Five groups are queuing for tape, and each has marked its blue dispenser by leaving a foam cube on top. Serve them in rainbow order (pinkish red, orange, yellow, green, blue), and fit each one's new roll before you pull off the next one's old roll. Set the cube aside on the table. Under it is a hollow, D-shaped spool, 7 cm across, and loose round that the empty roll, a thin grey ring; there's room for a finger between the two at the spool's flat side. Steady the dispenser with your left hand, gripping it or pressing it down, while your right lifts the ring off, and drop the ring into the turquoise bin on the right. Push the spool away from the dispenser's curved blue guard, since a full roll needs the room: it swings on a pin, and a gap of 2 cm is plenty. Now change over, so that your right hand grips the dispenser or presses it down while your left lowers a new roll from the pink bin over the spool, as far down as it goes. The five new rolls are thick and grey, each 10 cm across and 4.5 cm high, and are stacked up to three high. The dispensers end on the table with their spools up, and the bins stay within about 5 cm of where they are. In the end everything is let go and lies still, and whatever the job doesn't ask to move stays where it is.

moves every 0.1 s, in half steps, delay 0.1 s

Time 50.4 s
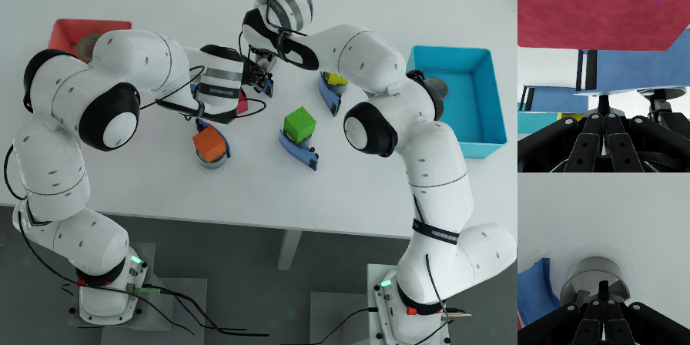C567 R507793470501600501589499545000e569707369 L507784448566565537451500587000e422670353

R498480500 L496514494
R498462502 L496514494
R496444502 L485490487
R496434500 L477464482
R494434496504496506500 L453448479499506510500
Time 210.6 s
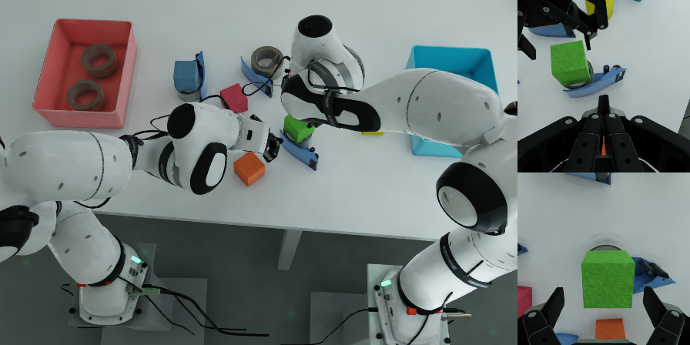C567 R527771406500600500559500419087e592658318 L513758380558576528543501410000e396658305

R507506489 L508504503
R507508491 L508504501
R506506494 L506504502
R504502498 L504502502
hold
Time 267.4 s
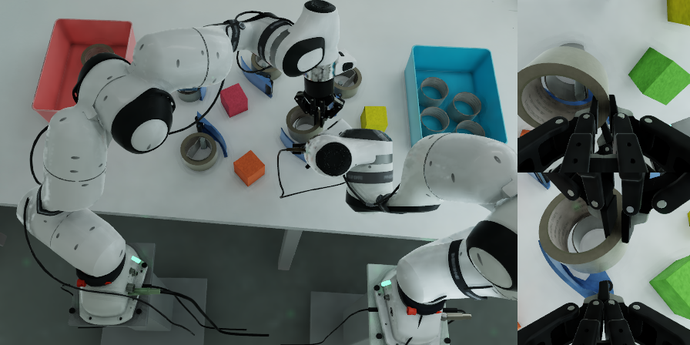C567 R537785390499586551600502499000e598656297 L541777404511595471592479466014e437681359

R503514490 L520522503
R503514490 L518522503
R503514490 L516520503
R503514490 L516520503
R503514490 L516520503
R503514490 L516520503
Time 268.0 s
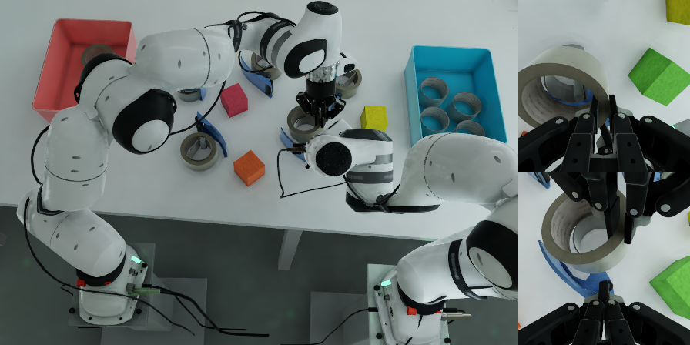C567 R537785390499586551600502499000e598656297 L541777404511595472591479464014e438681359

R503514490 L514520503
R503514490 L508516503
R503514488 L504504504
R503514490 L502490506
R503514490 L500482504
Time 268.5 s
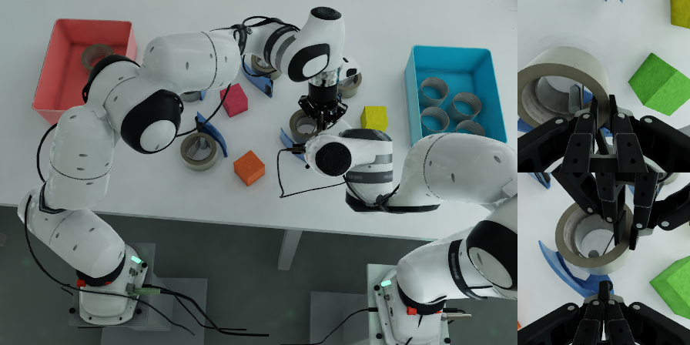C567 R537785390499586551600502499000e598656297 L543782404510595471591480465014e440684360

R503514490 L498482502
R503514488 L494486498
R503514488 L494488498
R503514488 L492490497
R503514488 L492490497
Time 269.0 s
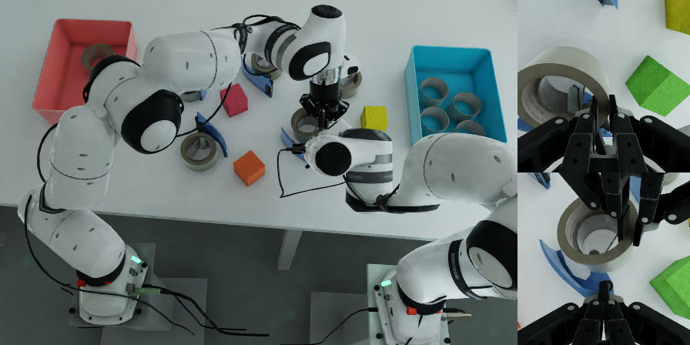C567 R537785390499586551600502499000e598656297 L544781404511595472591479465014e441684360

R503514488 L492492497
R503514488 L492498497
R503514488 L492502497
R503514488 L492506497
R503514488 L492506497
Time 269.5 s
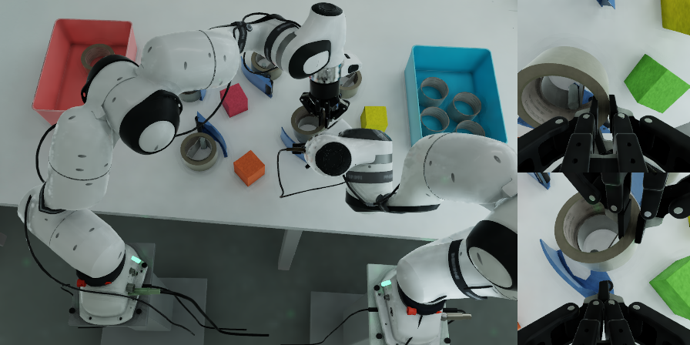C567 R537785390499586551600502499000e598656297 L544779405511595472591479465014e440683360

R503514488 L494506496
R503514488 L496502498
R503514488
R503514488
R503514488
R503514488 L500510496505508510490
R503514488 L501522492509516517490
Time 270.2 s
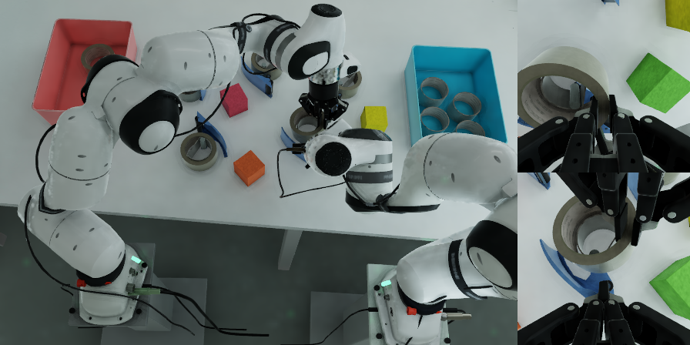C567 R537785390499586551600502499000e598656297 L543780404510596472591480465014e440683359

R503514488 L507534487512524525490
R503514488 L519540485512526527490
R505514490 L527548490510520523490
R505514490 L530556496505514520490
R507514489 L528562504503508512490
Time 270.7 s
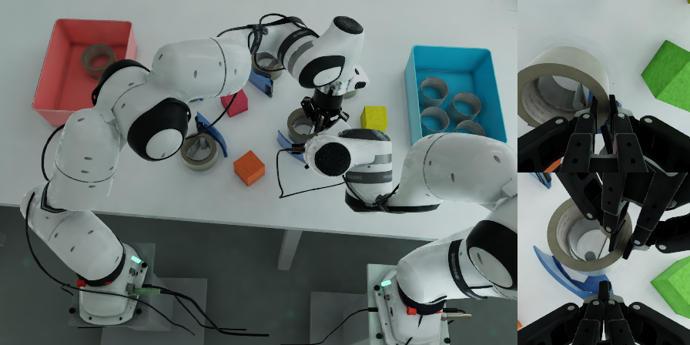C567 R536785390499586551600502499000e598656297 L541783401493598480587496451014e445686358

R507514489 L525562508500504506490
R507514489 L523548509
R507514489 L523532509
R507514489 L525520508500500500514
R507514489 L527514508502500500508
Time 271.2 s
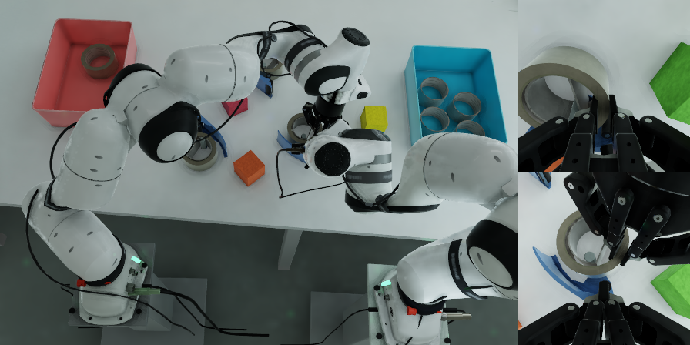C567 R536785390499586551600502499000e598656297 L541790401488597480586500449014e448690359

R507514489 L527514508502500500508
R507514489 L525514508
R507514489 L518512507
R507514489 L511508507
R507514489 L508502505
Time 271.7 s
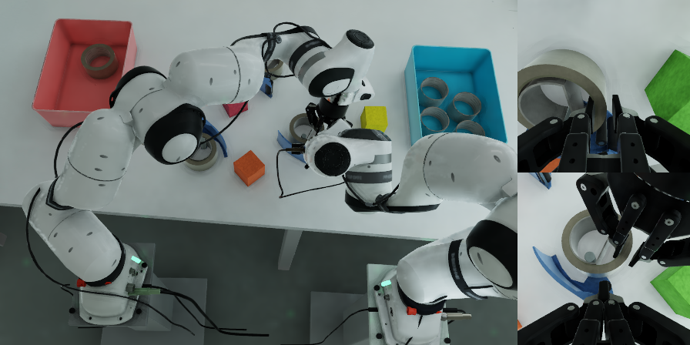C567 R536785390499586551600502499000e598656297 L544792401488597481586501449022e450692360

R505514490 L504498502
R505514490 L502496500
R505514490 L500496498
R505514490 L500496498
R505514490 L500496498
R505514490 L500468498
R505514490 L498440498
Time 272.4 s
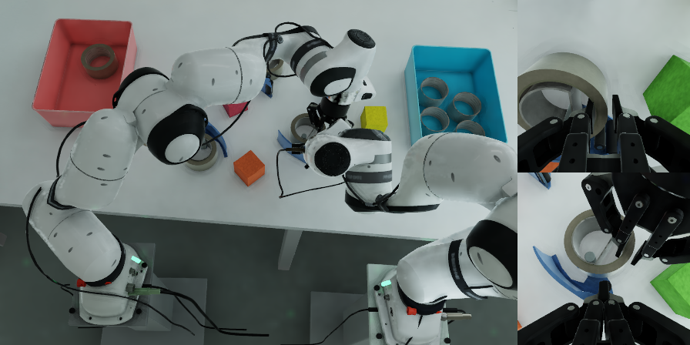C567 R536785390499586551600502499000e599655297 L545792402488597481586500449022e451693360

R505488482 L490410501
R506464476 L478390501500496500500
R493444480 L449400509502492500500
R481424487 L425422515502488498500
R470404500 L403444520500486498500
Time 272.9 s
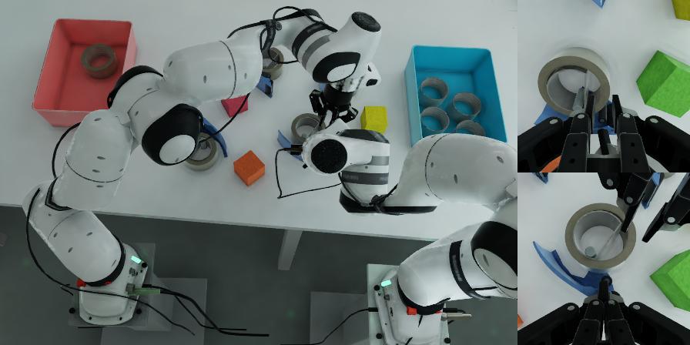C567 R536784388501588548600500497000e600655297 L544778405489598484587501451022e449690358

R476410506506498502500 L410470510498490500500
R467412514506498504514 L408480506498488498511
R457418521504498504500 L408484506498488496511
R446416528504498504500 L400484509500486494511
R453428523502498504491 L416486504498490494500
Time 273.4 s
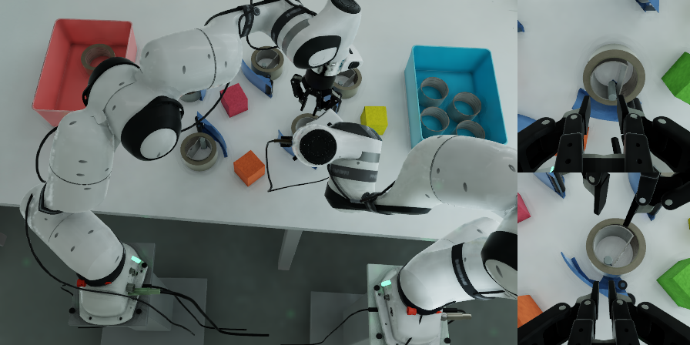C567 R529775391501587549600501497014e602656295 L531771412489598486590504457033e441681356

R445438524500498504495 L412484504500490494511
R438444526498498504495 L408484504500490494511
R426444533 L400484509500490494511
R438452526 L416488502497492492500
R434454526 L412490504499492492511
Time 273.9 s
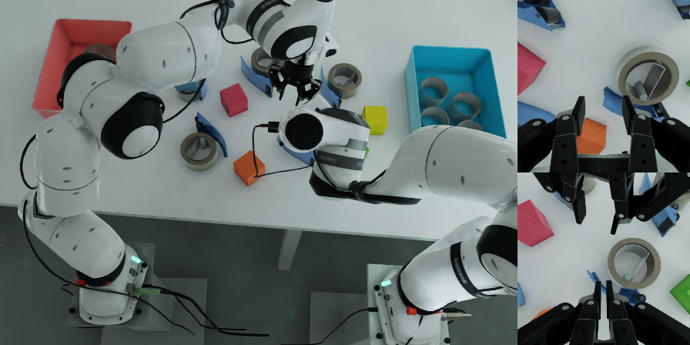C567 R520767396500586551600503496009e600655299 L518768418490599488593505465044e433675353

R430452529 L410490504499492492511
R422446533498498502500 L400490509499490492510
R435450524 L418492499499494492500
R431450525498498504508 L416492502499494492511
R428450527498498504508 L412492502499492492511
